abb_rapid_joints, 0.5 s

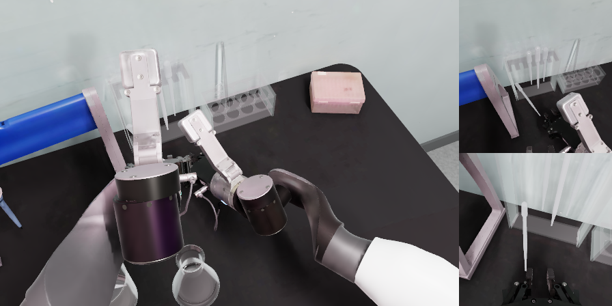R joints 46 9 -54 -55 46 22 -16, 666 -2 56, 80 30 -52, 37 -93 3, 20. L joints -64 27 60 -100 -116 39 79, 553 58 247, 69 -10 -71, -15 -99 0, 23. Camera 183 73 796, 53 -18 -83, -32 -95 0
T_ROB_R: MoveAbsJ [45.5,8.8,-53.8,-54.8,45.9,22.4,-16.3], vmax, fine, tool0;
T_ROB_R: g_MoveTo 20.5;
T_ROB_L: MoveAbsJ [-64.4,26.7,60.2,-100.0,-116.3,39.2,79.1], vmax, fine, tool0;
T_ROB_L: g_MoveTo 23.4;

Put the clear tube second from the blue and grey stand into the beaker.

T_ROB_R: MoveAbsJ [46.8,5.5,-54.3,-49.4,45.6,19.7,-14.1], vmax, fine, tool0;
T_ROB_R: g_MoveTo 19.2;
T_ROB_L: MoveAbsJ [-68.8,29.7,65.6,-100.9,-120.8,36.6,76.9], vmax, fine, tool0;
T_ROB_L: g_MoveTo 24.0;
